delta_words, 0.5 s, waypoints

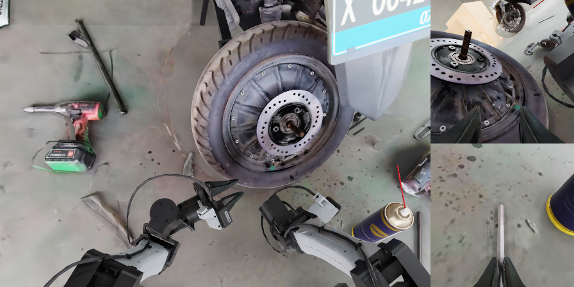R 296 855 227, 67 63 40, 63 -19 -75, 6. L 50 698 263, 89 -6 45, 39 61 -69, 32. Camera 892, 0 87 48, 100 0 0

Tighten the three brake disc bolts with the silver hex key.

R right 5 down 12 near 13 tipnear 1 open 35 L right 0 tipaway 0 open 1
